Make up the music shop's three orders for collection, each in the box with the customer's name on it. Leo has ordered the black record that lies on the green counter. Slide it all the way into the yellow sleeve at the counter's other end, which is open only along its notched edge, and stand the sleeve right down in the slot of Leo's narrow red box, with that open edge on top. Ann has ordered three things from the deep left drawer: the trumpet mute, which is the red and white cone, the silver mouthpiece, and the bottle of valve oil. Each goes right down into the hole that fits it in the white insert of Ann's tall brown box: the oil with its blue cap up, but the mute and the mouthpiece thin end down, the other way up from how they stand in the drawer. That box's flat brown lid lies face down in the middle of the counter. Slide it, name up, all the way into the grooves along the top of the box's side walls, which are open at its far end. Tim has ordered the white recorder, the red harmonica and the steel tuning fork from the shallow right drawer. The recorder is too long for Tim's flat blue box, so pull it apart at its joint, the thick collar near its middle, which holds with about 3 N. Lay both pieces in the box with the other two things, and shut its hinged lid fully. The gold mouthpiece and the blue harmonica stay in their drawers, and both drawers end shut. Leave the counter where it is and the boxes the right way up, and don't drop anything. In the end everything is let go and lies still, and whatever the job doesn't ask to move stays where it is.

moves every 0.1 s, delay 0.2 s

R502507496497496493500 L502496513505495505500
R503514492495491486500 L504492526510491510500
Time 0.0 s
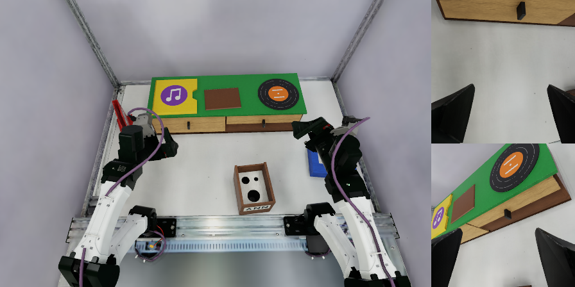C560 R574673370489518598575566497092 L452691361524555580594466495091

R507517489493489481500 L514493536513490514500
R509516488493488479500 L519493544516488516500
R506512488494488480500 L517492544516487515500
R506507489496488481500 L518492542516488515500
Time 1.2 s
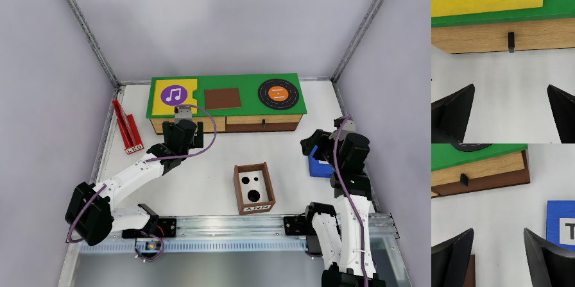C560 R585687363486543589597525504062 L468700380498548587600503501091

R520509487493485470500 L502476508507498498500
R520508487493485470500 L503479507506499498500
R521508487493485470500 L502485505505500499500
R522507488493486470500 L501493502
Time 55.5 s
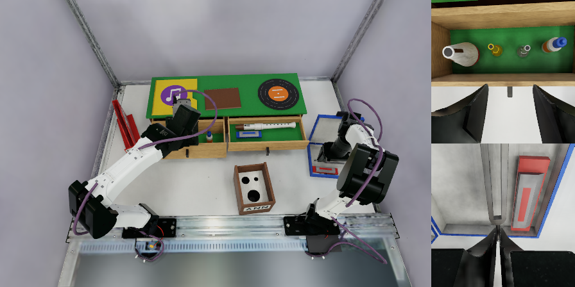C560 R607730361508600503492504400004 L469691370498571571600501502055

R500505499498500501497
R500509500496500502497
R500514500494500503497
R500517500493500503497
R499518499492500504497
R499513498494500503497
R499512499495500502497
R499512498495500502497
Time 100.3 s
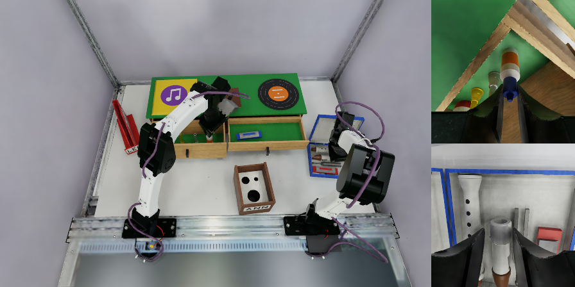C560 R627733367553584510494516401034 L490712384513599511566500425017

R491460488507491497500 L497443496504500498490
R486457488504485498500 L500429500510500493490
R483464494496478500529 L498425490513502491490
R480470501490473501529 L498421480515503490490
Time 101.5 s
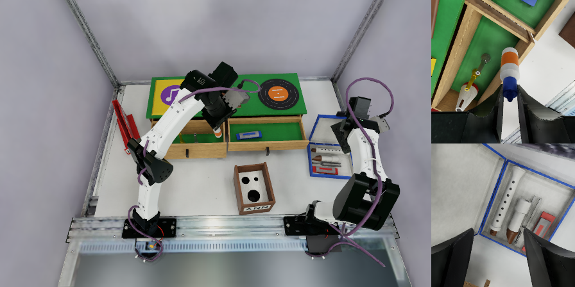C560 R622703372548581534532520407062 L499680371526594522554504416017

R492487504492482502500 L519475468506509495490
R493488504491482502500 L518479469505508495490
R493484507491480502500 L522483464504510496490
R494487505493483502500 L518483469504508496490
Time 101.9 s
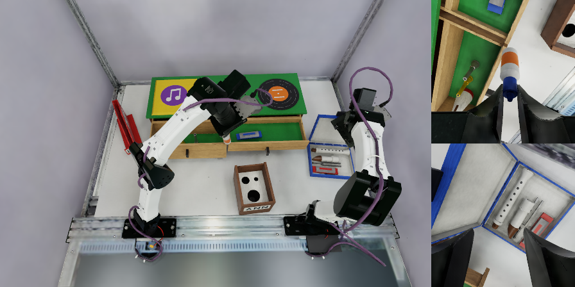C560 R621697375543582537546516412062 L507677362531593520544505410017

R494487504493483502500 L518487468504509497490
R494487504492482502500 L518491470503509498490
R495483508491480502500 L522495466502510498490
R496488505493484502500 L517495473502508498490
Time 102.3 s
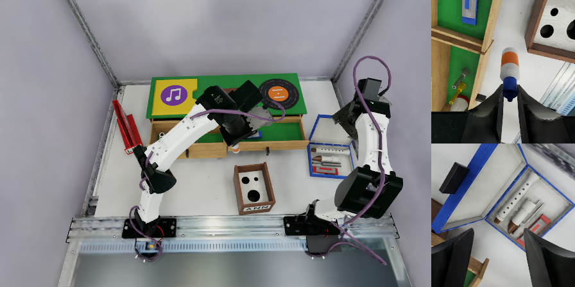C560 R620690379538584540557513419062 L514677353533593516534505406017

R496488505492483502500 L518504476501508500490
R495488504491481502500 L520513480500508502490
R496484508491480502500 L524519479500509503490
R497482514492478502500 L526532481499510505490
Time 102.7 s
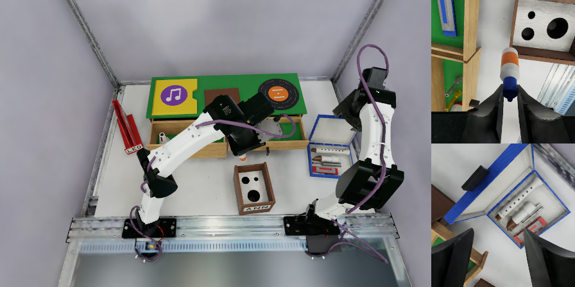C560 R619684383532585541568509427062 L519677345534593513524505403017

R498483515492477502500 L524540485498509506490
R498486515492478502500 L519539492499506506490
R501491520493476501500 L514539496499505506490
R504495526493474500500 L510540497498504506490
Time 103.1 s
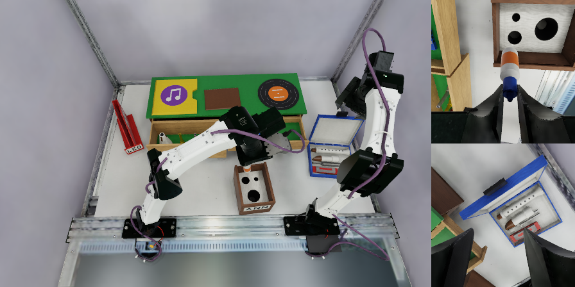C560 R620676391525586544580507441062 L524688339527596507517502401017

R504499521494478500500 L507531498499503504490
R506509524495477500500 L507529499499503504490
R508518523495475499500 L509526500499503504490
R507514518496479500500 L508519500499503503490
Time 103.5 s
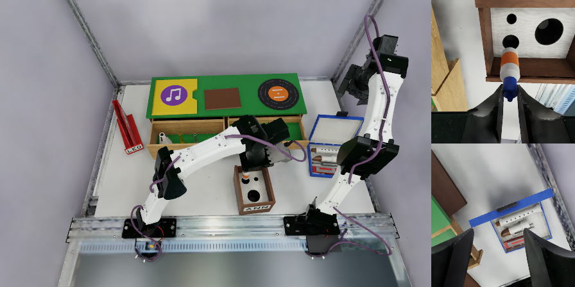C560 R621674400519587545590503457062 L525698338519598503516500401017

R509523518496478499500 L506514499500503502490
R510530515495477499500 L504506499
R511539513495479499500 L504499499501503498490
R512548514495481500500 L503498498501503498490
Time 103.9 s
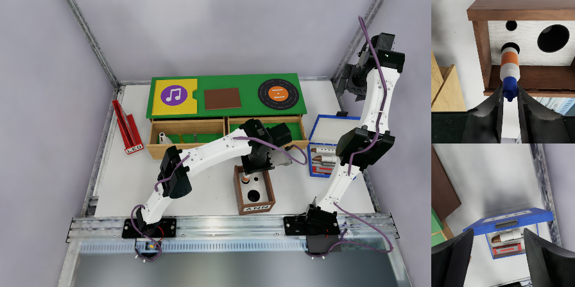C560 R623679406513589545597499474062 L526704339515599501515499401017

R510544511496486501500 L502498498501503498490
R506543503495490502500 L502498498
R502541495495493503500 L501497498
R499544486493494504500 L501495498
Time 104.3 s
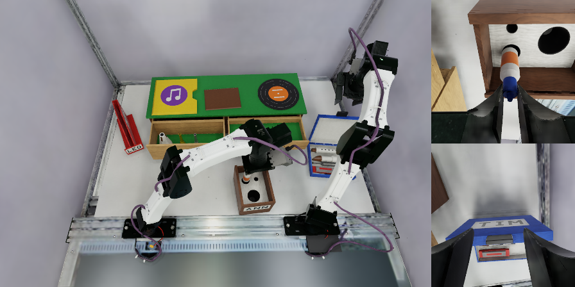C560 R625690408508592539599497487062 L526705339515599501514499401017

R497525474496495503500 L501494498
R498501466502496501500 L499494499
R499483466506497500500 L499494499
R499479459506497500500 L499495500
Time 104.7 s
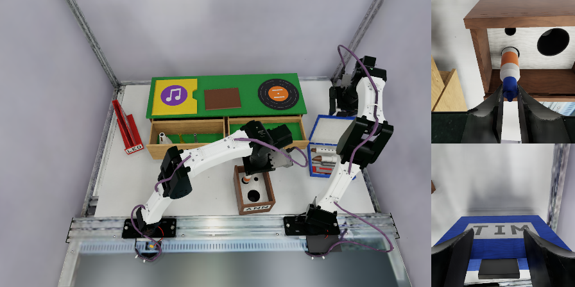C560 R624705402504596529600499491062 L527705338516599501512499401017

R498485457505497500500 L499497500
R497497461502497502500
R496505458501497502500
R496509458502497502500 L500502500
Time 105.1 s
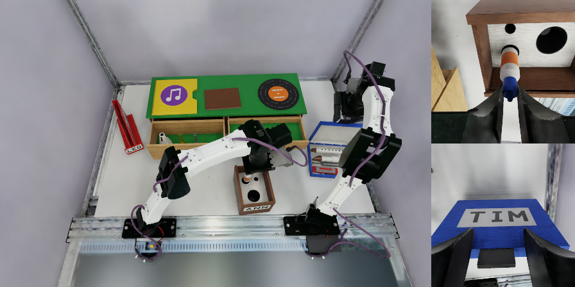C560 R623699390506594534599497490062 L527703338518598502512500401017

R496512461501497502500
R496515462502497501500
R497518465503497500500
R497521468502497501500
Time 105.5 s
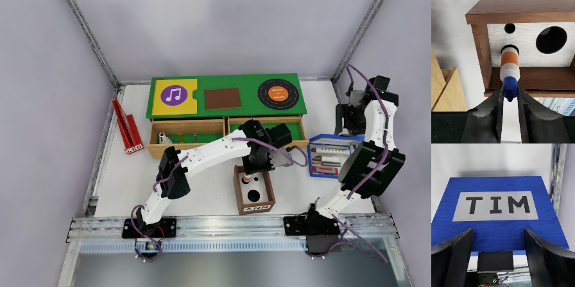C560 R623701378506594534599497490062 L527703338517598502512500401017

R497525469502497501500
R498529473503497501500
R497531475502497501500
R496533476501497502500
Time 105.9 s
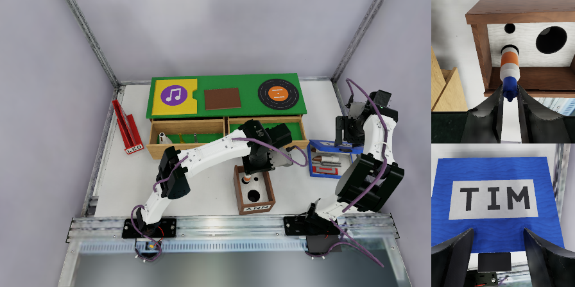C560 R622708368507594535599497490062 L527703338517598502512500401017

R497531482501497502500
R496531484502498502500
R497522489502498502500
R497519493502498502500
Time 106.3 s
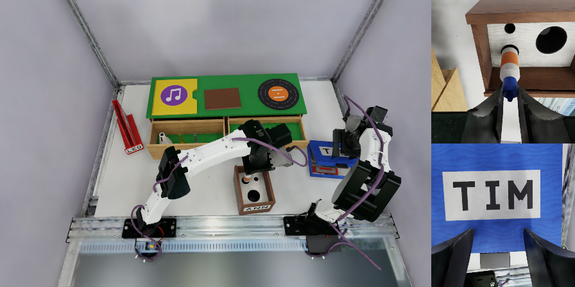C560 R622717360506594532599497489062 L527703338517598502512500401017

R498516496503497502500
R497518494502497502500
R496518493501498503500
R496515494501498503500
